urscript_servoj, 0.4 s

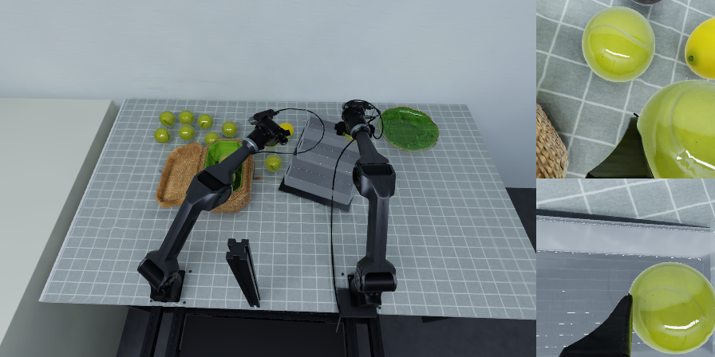R joints 2 141 -125 -22 58 25, 578 -338 65, 38 -31 -87, -30 -93 20, 78. L joints -35 144 -138 17 64 -58, 516 -4 82, 47 -4 -88, 25 -95 17, 60. Camera -166 -21 934, 52 2 -86, 3 -100 -1
servoj([0.0283, 2.4686, -2.1783, -0.3855, 1.0146, 0.4288]) # right
rq_move(57) # right
servoj([-0.6182, 2.5171, -2.4135, 0.2934, 1.1187, -1.0061]) # left
rq_move(101) # left

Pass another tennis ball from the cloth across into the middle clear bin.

servoj([0.0750, 2.3142, -2.2271, -0.1645, 1.2264, 0.3512]) # right
rq_move(20) # right
servoj([-0.5557, 2.0751, -1.7211, 0.1061, 0.6129, -0.5975]) # left
rq_move(179) # left
